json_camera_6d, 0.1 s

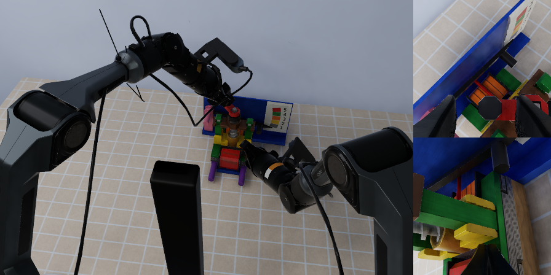R 100 36 926, -36 -32 88, 61 63 48, 0. L 39 -98 882, 54 27 79, 52 63 -58, 40. Camera 766, 0 -67 -74
{"right": {"position": [0.100, 0.036, 0.926], "rotation": [0.709, -0.705, 0.031, 0.609, 0.633, 0.478], "gripper": 0.000}, "left": {"position": [0.039, -0.098, 0.882], "rotation": [0.658, -0.726, -0.200, 0.520, 0.631, -0.576], "gripper": 0.040}}

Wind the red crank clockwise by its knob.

{"right": {"position": [0.105, 0.063, 0.937], "rotation": [0.694, -0.716, 0.072, 0.636, 0.656, 0.406], "gripper": 0.000}, "left": {"position": [0.044, -0.097, 0.882], "rotation": [0.655, -0.723, -0.217, 0.516, 0.639, -0.571], "gripper": 0.040}}
